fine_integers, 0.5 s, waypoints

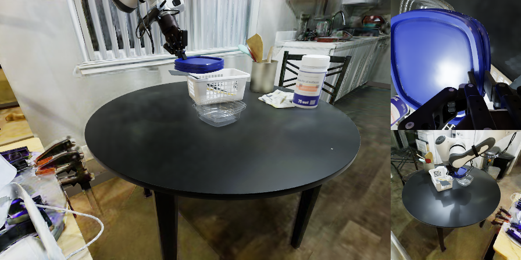R 675 93 214, 9 -45 -89, -13 88 -46, 17. Camera 137 -560 314, 60 65 -46, 73 -69 -2
67529,9341,21423,-2265,29925,-7291,1739

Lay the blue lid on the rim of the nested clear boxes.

67371,-1200,15487,1819,30734,-7429,20
